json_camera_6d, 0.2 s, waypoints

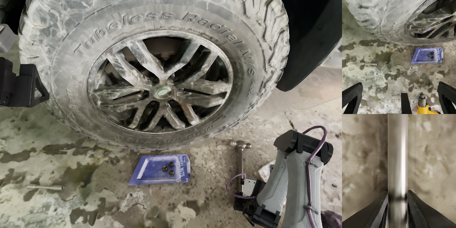R 304 364 800, 7 20 98, 98 18 -11, 21. L -281 -34 336, -2 14 99, 100 -1 2, 90. Camera 872, 1 -59 -81
{"right": {"position": [0.304, 0.364, 0.800], "rotation": [0.193, -0.963, 0.187, 0.978, 0.175, -0.110], "gripper": 0.021}, "left": {"position": [-0.281, -0.034, 0.336], "rotation": [-0.016, -0.990, 0.141, 1.000, -0.013, 0.021], "gripper": 0.090}}

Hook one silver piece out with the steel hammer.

{"right": {"position": [0.314, 0.336, 0.795], "rotation": [0.160, -0.944, 0.289, 0.987, 0.145, -0.074], "gripper": 0.000}, "left": {"position": [-0.281, -0.034, 0.336], "rotation": [-0.016, -0.990, 0.141, 1.000, -0.013, 0.021], "gripper": 0.090}}
